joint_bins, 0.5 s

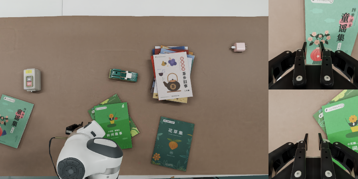R joints 43 30 19 -94 -26 137 84, 385 228 83, 25 17 -95, -11 -97 -20, 26. L joints 9 4 22 -126 -7 123 55, 427 686 75, -7 -12 -99, -29 -95 14, 31. Camera 455 11 861, 11 0 -99, -1 -100 0

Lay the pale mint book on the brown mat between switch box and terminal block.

135 139 125 139 124 128 133 77 130 137 127 125 123 139 136 92
